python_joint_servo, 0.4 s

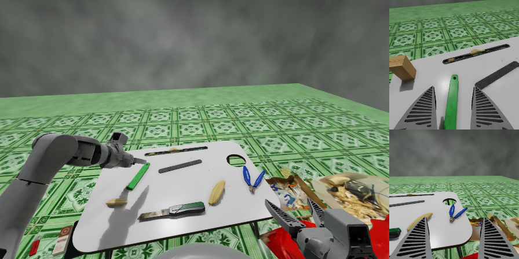R joints -128 3 8 -164 4 -16 5, 341 -262 196, 94 -1 -34, 0 -100 3, 119. L joints 36 39 -3 -112 -58 78 17, 629 314 113, 68 -11 -73, -16 -99 0, 85. Base. Camera 37 27 634, 87 0 -50, -1 -100 0
right.servo_j([-2.229, 0.053, 0.148, -2.860, 0.075, -0.278, 0.095])
right.gripper.move(0.119)
left.servo_j([0.631, 0.673, -0.047, -1.949, -1.020, 1.363, 0.292])
left.gripper.move(0.085)
base.move(0.000, 0.000, 0.000)

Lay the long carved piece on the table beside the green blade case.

left.servo_j([0.607, 0.679, 0.021, -1.980, -1.257, 1.379, 0.523])
